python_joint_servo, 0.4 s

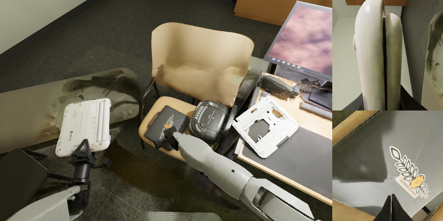R joints -21 -13 58 69 62 -21 40, 561 57 -192, 50 17 -85, 75 41 53, 1. L joints -25 69 -33 -112 -14 36 -51, 411 398 50, 99 11 -2, -2 -1 -100, 29. Torso joints -375. Base. Camera 162 63 686, 54 2 -84, 2 -100 -1
right.servo_j([-0.374, -0.232, 1.015, 1.200, 1.080, -0.371, 0.697])
right.gripper.move(0.001)
left.servo_j([-0.430, 1.204, -0.580, -1.947, -0.250, 0.623, -0.893])
left.gripper.move(0.029)
torso.move(-0.375)
base.move(0.000, 0.000, 0.000)

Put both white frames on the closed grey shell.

right.servo_j([-0.372, -0.382, 1.010, 1.434, 1.080, -0.240, 0.648])
right.gripper.move(0.011)
left.gripper.move(0.000)
